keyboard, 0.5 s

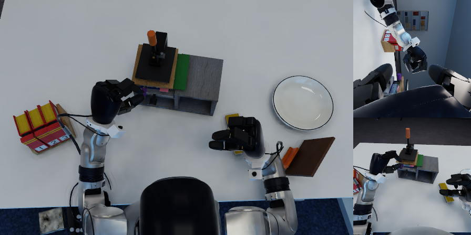R 90 664 196, -100 1 6, -1 -100 0, 54, tips -15 51 131, -17 114 128, -49 43 59. L -92 669 322, 80 34 50, 16 -92 37, 7, tips 5 75 123, 6 88 129, 46 40 57. Camera 849, 0 93 36, 100 0 0

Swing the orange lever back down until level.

R> a1 f1 l1 z7 L> a3 r26 w15 k17 e4 l12 z23 thumb 2 -6 2 index 2 6 3
